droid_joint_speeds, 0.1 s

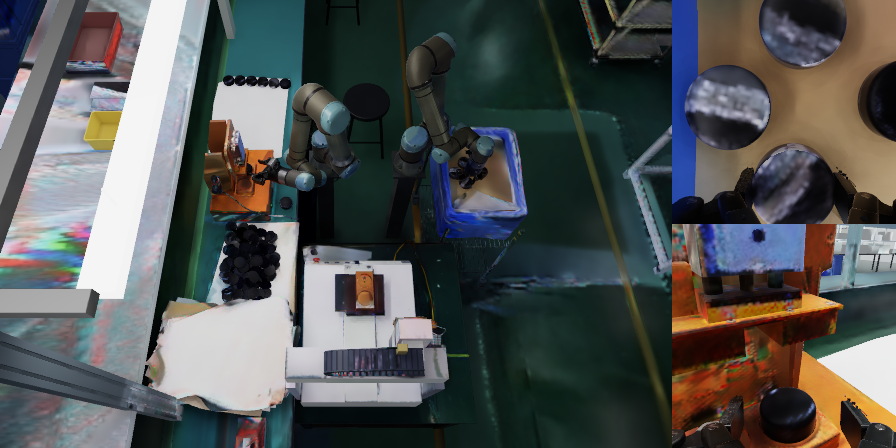R joints 41 -78 155 -209 -153 -134, 139 -525 177, -47 -81 -34, -87 50 0, 73. L joints 130 -102 151 -138 -91 41, 117 482 23, -1 0 -100, 0 100 0, 61. Camera 1319 -154 1963, -45 0 -89, 0 100 0

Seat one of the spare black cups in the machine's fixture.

[0.00, 0.00, 0.00, 0.00, 0.00, 0.00, 0.17, -0.01, -0.78, -0.44, 1.20, 0.00, -0.01, 0.45]
